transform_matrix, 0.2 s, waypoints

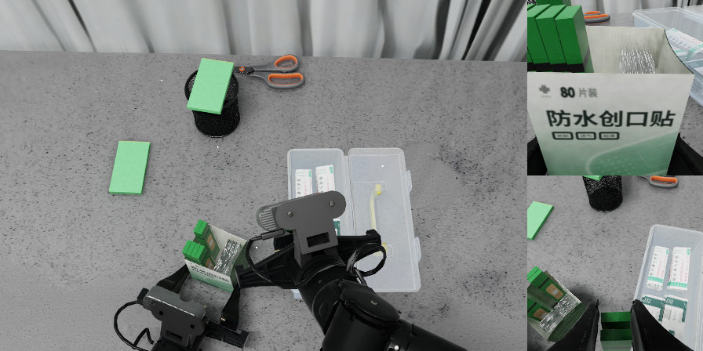R 256 -5 201, 71 28 -65, 33 -94 -5, 19. L 241 111 32, 92 -33 -21, -34 -94 -1, 76. Camera 3 5 859, 45 4 -89, 4 -100 -2
right matrix: 0.629 0.326 0.705 0.256 0.176 -0.944 0.279 -0.005 0.757 -0.051 -0.652 0.201; gripper: 0.019
left matrix: 0.192 -0.345 0.919 0.241 -0.082 -0.939 -0.335 0.111 0.978 -0.011 -0.209 0.032; gripper: 0.076

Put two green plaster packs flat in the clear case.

right matrix: 0.598 0.229 0.768 0.267 0.132 -0.973 0.187 -0.016 0.790 -0.011 -0.613 0.210; gripper: 0.014
left matrix: 0.193 -0.345 0.919 0.241 -0.081 -0.939 -0.335 0.111 0.978 -0.010 -0.209 0.032; gripper: 0.074
